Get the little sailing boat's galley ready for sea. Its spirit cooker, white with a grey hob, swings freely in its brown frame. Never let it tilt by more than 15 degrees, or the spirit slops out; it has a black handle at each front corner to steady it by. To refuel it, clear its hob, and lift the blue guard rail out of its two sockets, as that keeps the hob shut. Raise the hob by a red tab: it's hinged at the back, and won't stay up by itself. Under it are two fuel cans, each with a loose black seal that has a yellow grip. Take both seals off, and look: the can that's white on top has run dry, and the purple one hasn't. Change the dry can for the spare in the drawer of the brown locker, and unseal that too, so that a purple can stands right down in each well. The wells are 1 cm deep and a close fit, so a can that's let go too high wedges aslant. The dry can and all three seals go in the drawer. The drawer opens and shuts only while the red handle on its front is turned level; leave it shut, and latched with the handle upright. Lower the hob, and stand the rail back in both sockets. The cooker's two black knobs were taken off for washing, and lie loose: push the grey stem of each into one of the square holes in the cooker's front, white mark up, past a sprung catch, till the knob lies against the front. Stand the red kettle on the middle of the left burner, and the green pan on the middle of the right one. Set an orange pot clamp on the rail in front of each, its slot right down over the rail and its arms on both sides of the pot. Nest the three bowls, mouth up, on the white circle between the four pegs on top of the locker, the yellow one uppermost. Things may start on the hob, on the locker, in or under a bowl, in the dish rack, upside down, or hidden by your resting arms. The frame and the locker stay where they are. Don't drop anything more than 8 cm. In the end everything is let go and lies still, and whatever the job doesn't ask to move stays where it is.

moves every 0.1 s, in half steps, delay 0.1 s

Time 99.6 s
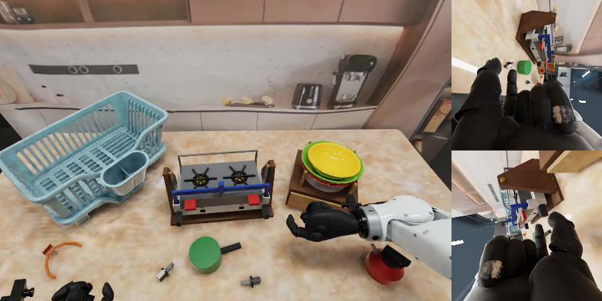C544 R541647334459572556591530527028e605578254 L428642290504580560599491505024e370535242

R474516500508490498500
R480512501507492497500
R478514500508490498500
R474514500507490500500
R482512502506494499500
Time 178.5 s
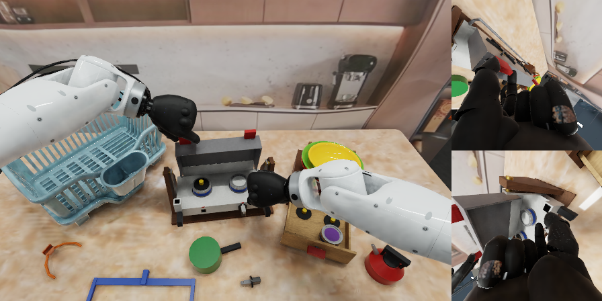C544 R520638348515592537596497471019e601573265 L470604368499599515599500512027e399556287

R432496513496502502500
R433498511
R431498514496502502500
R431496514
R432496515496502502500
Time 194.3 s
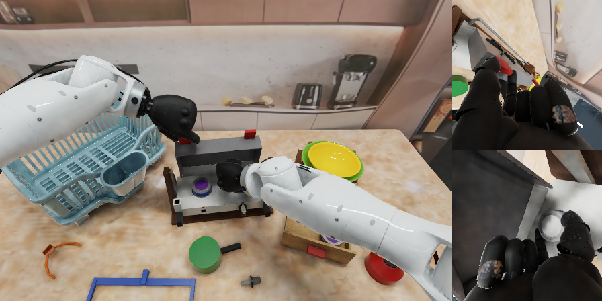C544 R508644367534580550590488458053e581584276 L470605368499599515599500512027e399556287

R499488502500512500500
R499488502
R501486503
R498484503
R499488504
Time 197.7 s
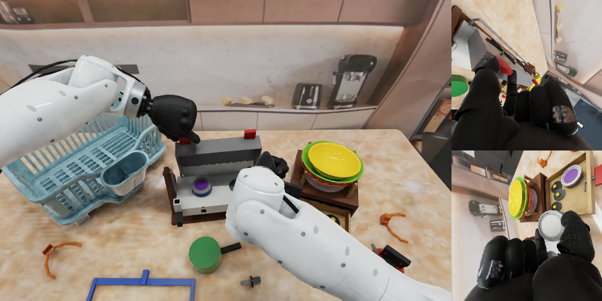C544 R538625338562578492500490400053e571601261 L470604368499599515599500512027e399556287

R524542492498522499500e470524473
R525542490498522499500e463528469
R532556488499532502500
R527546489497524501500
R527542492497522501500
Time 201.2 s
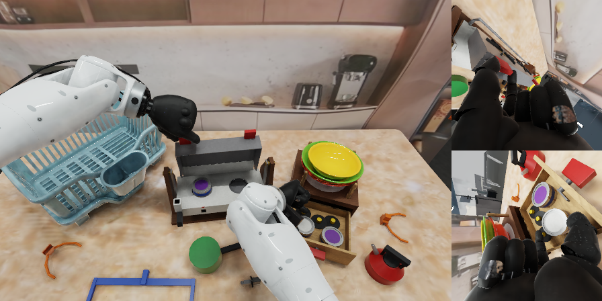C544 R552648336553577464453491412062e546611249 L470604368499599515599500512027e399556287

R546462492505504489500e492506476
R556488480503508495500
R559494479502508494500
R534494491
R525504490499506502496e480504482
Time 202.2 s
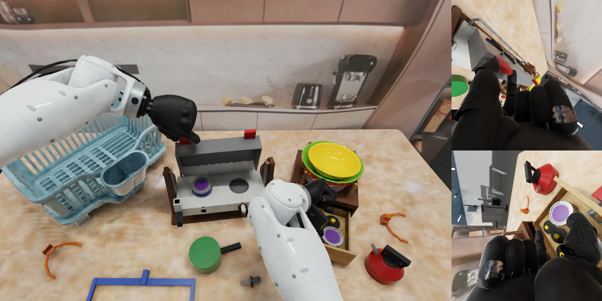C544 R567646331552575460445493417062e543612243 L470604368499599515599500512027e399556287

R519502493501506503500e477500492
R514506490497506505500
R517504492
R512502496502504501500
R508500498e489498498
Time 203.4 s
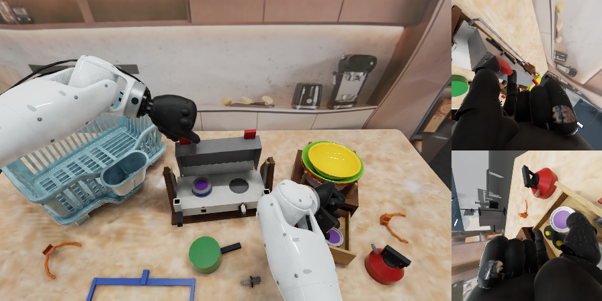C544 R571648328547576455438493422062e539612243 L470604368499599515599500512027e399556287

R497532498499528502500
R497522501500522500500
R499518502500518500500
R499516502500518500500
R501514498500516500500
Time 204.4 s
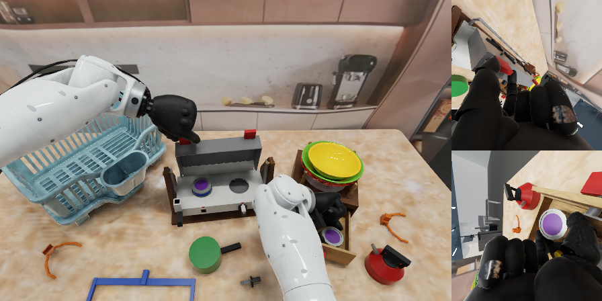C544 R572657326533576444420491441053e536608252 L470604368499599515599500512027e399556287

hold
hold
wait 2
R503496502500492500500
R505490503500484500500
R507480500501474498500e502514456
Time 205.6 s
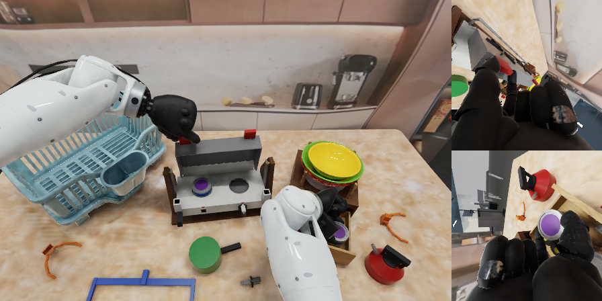C544 R573649327551576460447491416052e540612238 L470604368499599515599500512027e399556287

R500476500501480498500
R500490500
R497498501
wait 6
R479488510499484502500
R457476522499468502500
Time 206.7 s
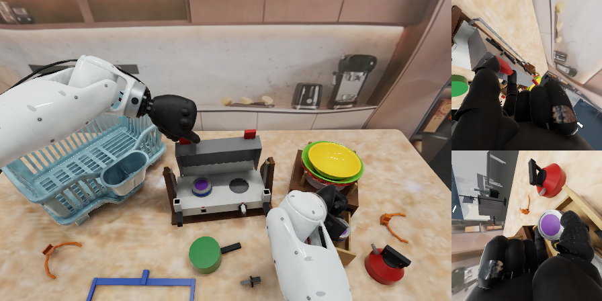C544 R571645328556576466458491410052e543613233 L470604368499599515599500512027e399556287

R446470527499460502500
R448470528499460502500
R448468528499462502500
R448468528499462502500
R448468528499460502500
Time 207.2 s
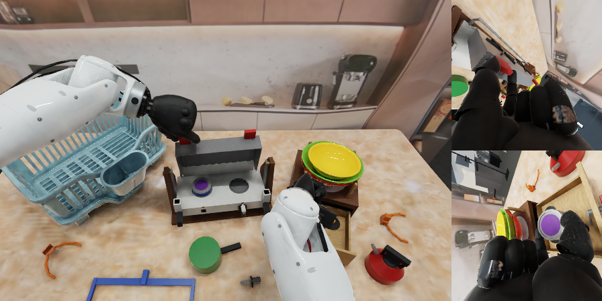C544 R558638335563576486493488401052e548614232 L470604368499599515599500512027e399556287

R450466529500462500500
R449464531502462501500
R447466530501460503500
R450466529499462502500e548492532
R449464531499462502500e555490541
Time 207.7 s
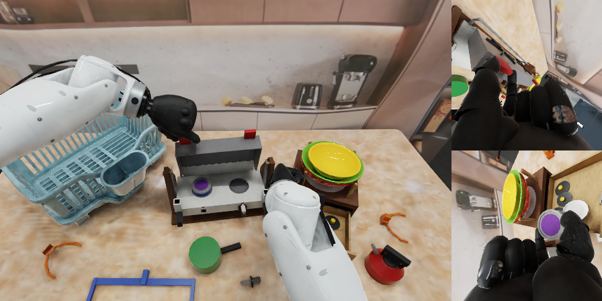C544 R544631342562578508528487405052e555613236 L470604368499599515599500512027e399556287

R450460532501462498500
R449462531502462501500
R449466531499460502500
R451466530500462500500e562470558
R452478529500462500500e573460560
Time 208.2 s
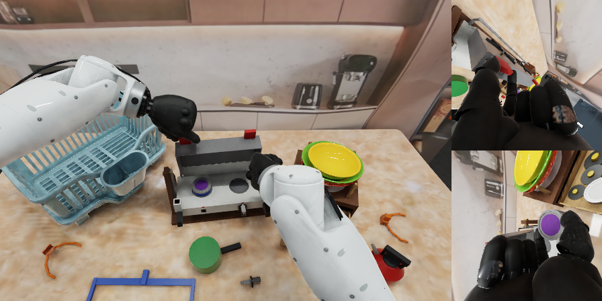C544 R529623349554579528560487421052e567609246 L470604368499599515599500512027e399556287

R456492526501462498500
R454512522500462500500
R455528518498462499500e559452546
R460546514498464499500e556450542
R463554512498466499500
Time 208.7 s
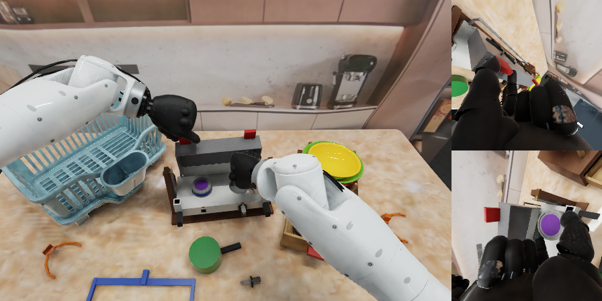C544 R517627355540580545584488447052e581599257 L470604368499599515599500512027e399556287

R477544506497478498500
R476542511498478499500
R470544514500474500500
R481542511498482499500
R490524522498492499500
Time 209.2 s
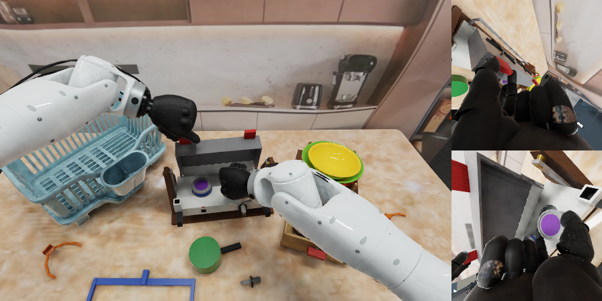C544 R510639357530580552593487466052e584593264 L470604368499599515599500512027e399556287

R492510531e489486528
R492502531500498500500e490486527
R493502524
R496500517
R496500514
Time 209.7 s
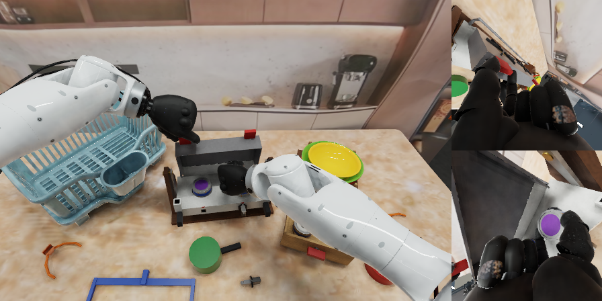C544 R509641363530580552594486467052e582591268 L470604368499599515599500512027e399556287

R497500515
R497500515
R497500515
R496500517
R495500511
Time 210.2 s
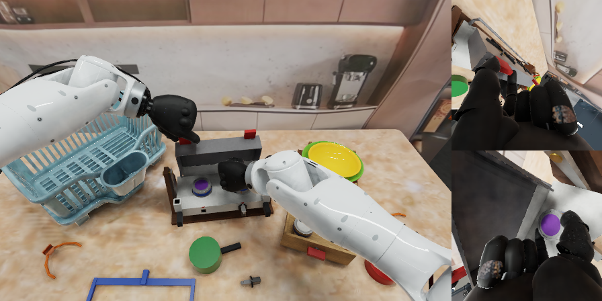C544 R509641366530580552594486467052e580591270 L470604368499599515599500512027e399556287

R497498505
R497498501
R494498501
R496498502
R497496501
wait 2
R497500501501498503500
R496502502
R501504503
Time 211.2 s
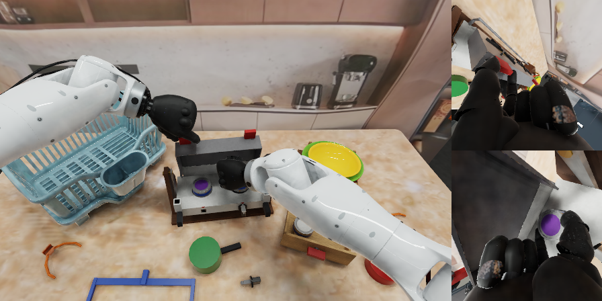C544 R508641367528581552594488468052e580590271 L470604368499599515599500512027e399556287

R500506500
R498506499
R498508499
R497508498
R495508497
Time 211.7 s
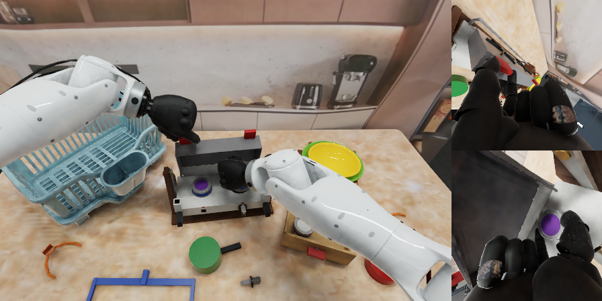C544 R509642367528580552594488468052e579590271 L470604368499599515599500512027e399556287

R495508497
R496508495
R496508495
R495508497
R498508496
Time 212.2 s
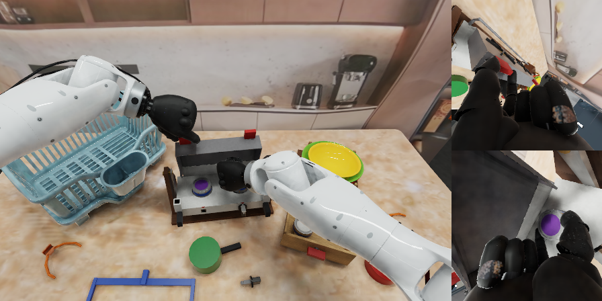C544 R508643367528580552594488468052e579591271 L470604368499599515599500512027e399556287

R499508497
R499506497
R499506497
R499506497
R499506497
R499506497
R499504497
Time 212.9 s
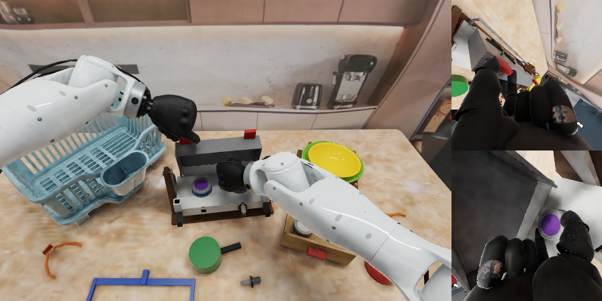C544 R508643367528580553594488468052e579591271 L470604368499599515599500512027e399556287

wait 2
R499504497500494500500
R499508497499488502500
R500506500499486502500
R499504502500486500500
R499504502500486500500
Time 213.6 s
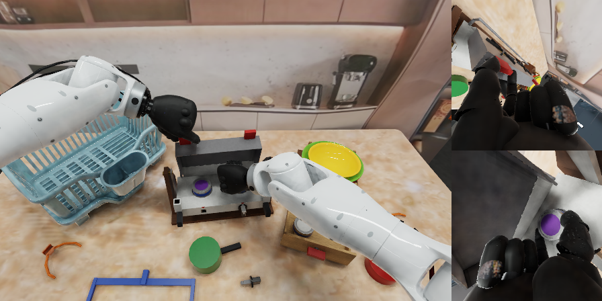C544 R507645367523581554597489477052e580589272 L470605368499599515599500512027e399556287

R500506500500486500500
R500502500500490500517
R501500498500496500517
R500500500500500500507
R502494504
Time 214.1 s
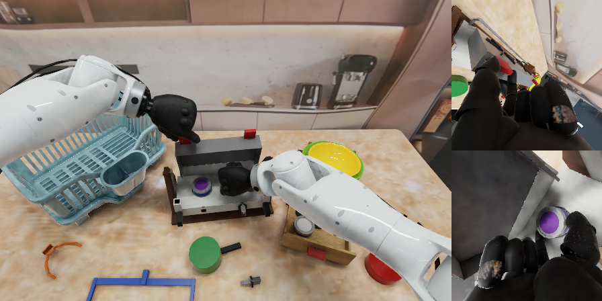C544 R507646366518581556598489484061e582588272 L470604368499599515599500512027e399556287

R502494504
R502496504
R502496504
R502496504
R502496504
R501496503
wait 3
R500474478
R501450455502502501500
R503466437502502504500
R508490426502502504500
R511504421501504503500
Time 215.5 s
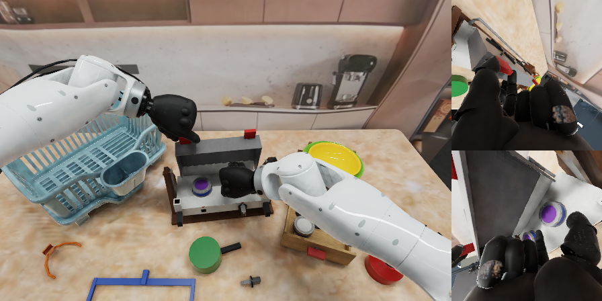C544 R509639356519580557598490481062e589588266 L470604368499599515599500512027e399556287

R504502450
R506502451501500503496
R518500440501504503500
R520506429501504503500
R527506434501502503500
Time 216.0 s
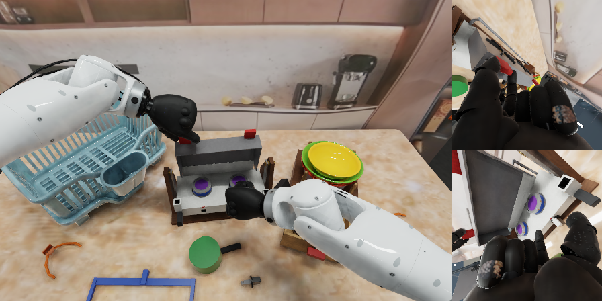C544 R513639342519580557597493477061e598587254 L470604368499599515599500512027e399556287

R539508437501504503500
R541508448
R545510453501504503500
R555510460
R561516461501504503500
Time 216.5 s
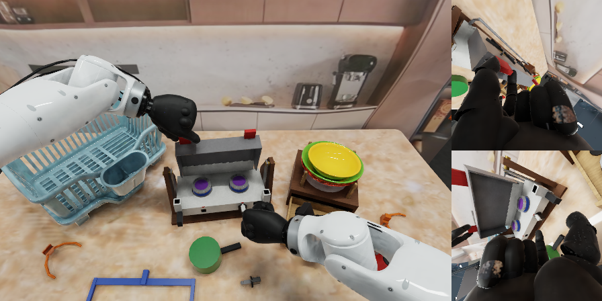C544 R525640329519579558596496473061e608580242 L470604368499599515599500512027e399556287

R562514464
R565516464499504502500
R561514469
R539514478500502500500
R531510482
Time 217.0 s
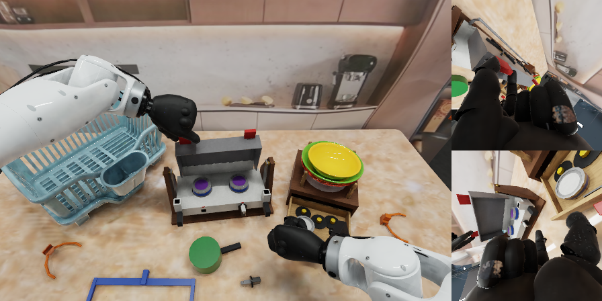C544 R539643322519579558595498470061e615569234 L470604368499599515599500512027e399556287

R531508482499502502500
R533510483
R526508486500502500500
R522508488
R518508488
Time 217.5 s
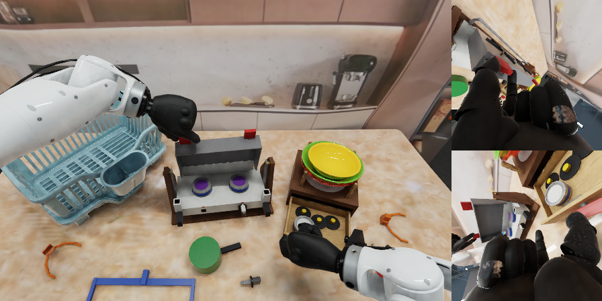C544 R546644319520579559595500469061e617564232 L470604368499599515599500512027e399556287

R515508491
R514508490499502502500
R514508490
R515510488
R510508492
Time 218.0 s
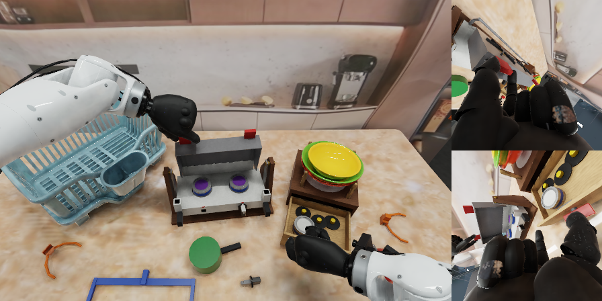C544 R549644318520578559595501468061e618561231 L470604368499599515599500512027e399556287

R504508493
R502506494
R502506497
R502506497
R501504496
R499504497
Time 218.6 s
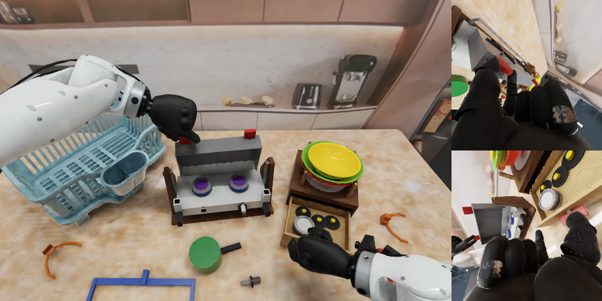C544 R550645318520579559595500468061e618561231 L470604368499599515599500512027e399556287

hold
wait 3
R487506506
R472512513
R465512520
R469510522503502499500
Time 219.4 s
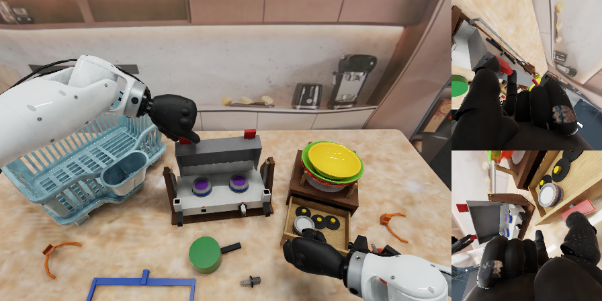C544 R546648319520579558595500468061e617565232 L470604368499599515599500512027e399556287

R482512517
R490514508
R498516506
R497514505
R502496501
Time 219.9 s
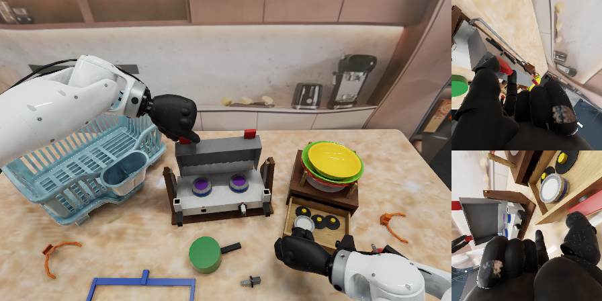C544 R543651322521578559594500467061e615570233 L470604368499599515599500512027e399556287

R503484495
R513484487
R518490488
R518494488
R509494494
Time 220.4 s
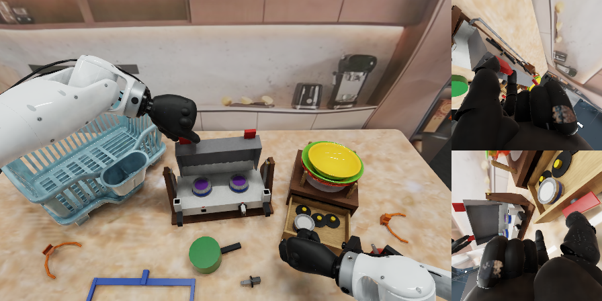C544 R546649319520579558594500467061e616567232 L470604368499599515599500512027e399556287

R508496496
R509494494
R512494493
R510494492
R510496492
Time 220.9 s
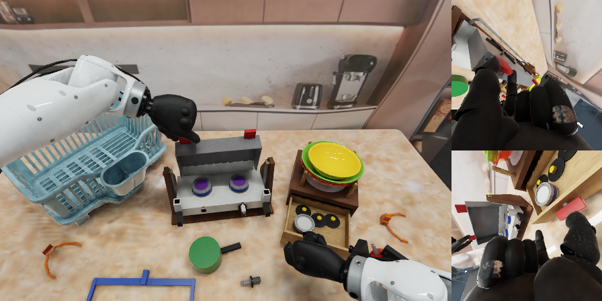C544 R549648317521579558594500467061e617564231 L470604368499599515599500512027e399556287

R508496496
hold
hold
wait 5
R504510519
R511518538499502502500
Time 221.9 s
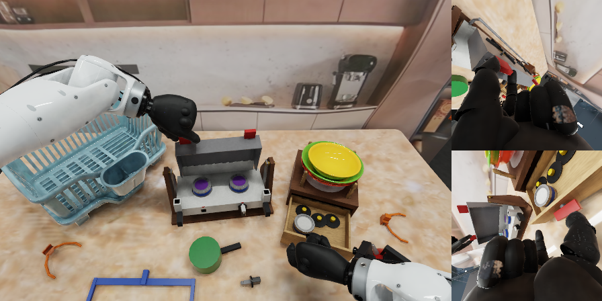C544 R549649317520579558595500468061e617563231 L470604368499599515599500512027e399556287

R515512543
R515502536
R517500547
R522500565
R518498553
